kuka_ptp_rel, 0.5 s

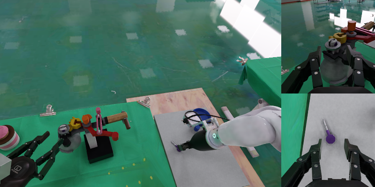R joints 92 -44 -104 59 87 36 -83, 489 -354 55, 34 7 -94, 18 -98 -1, 44. L joints -30 60 18 -52 -153 -49 -135, 517 135 231, 80 -59 -14, -60 -80 -4, 49. Camera 220 -48 763, 63 -19 -75, -20 -98 7

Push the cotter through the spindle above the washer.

R: PTP_REL {A1 -5.23, A2 -5.33, A3 1.89, A4 -9.84, A5 4.00, A6 -2.93, A7 -5.76}
R: GRIP(42.4)
L: GRIP(50.4)
